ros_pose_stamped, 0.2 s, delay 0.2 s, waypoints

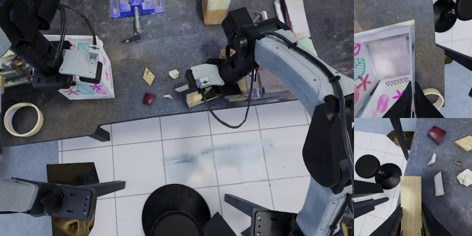R 319 -47 51, -30 49 -82, 89 45 -6, 24. L 286 270 137, -6 -8 -100, -99 -10 6, 4. Camera 107 -1 704, 21 2 -98, 12 -99 0
right_pose: {position: {x: 0.3185, y: -0.0472, z: 0.0513}, orientation: {x: -0.507, y: -0.807, z: -0.136, w: 0.271}}
right_gripper: {position: 0.0238}
left_pose: {position: {x: 0.2856, y: 0.2701, z: 0.1365}, orientation: {x: 0.741, y: -0.670, z: 0.006, w: 0.049}}
left_gripper: {position: 0.0037}

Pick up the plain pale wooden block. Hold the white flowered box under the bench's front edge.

right_pose: {position: {x: 0.3350, y: -0.0248, z: 0.0800}, orientation: {x: -0.533, y: -0.791, z: -0.168, w: 0.247}}
right_gripper: {position: 0.0000}
left_pose: {position: {x: 0.2389, y: 0.2313, z: 0.1603}, orientation: {x: 0.740, y: -0.671, z: 0.024, w: 0.037}}
left_gripper: {position: 0.0017}
